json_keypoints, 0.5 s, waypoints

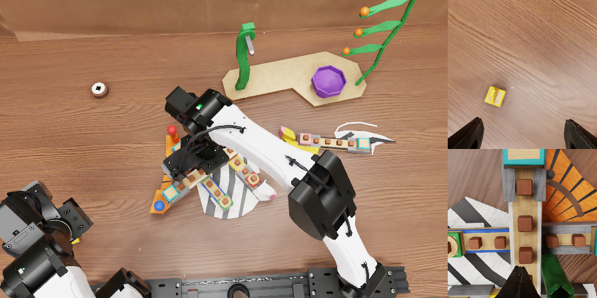R 285 90 110, -15 16 -98, 82 57 -3, 0. L 164 378 185, 41 28 -87, 57 -82 0, 60. Camera 44 46 888, 34 -2 -94, -6 -100 0
{"right": {"points": [302.7, 69.7, 227.0, 277.0, 83.8, 110.2, 293.4, 95.2, 109.7]}, "left": {"points": [115.2, 343.6, 288.6, 187.1, 345.1, 184.6, 141.4, 410.5, 184.6]}}

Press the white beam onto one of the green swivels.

{"right": {"points": [302.9, 75.4, 207.0, 277.4, 89.7, 90.1, 293.7, 101.4, 89.7]}, "left": {"points": [115.5, 343.6, 288.5, 186.7, 344.9, 184.0, 141.1, 410.1, 184.0]}}
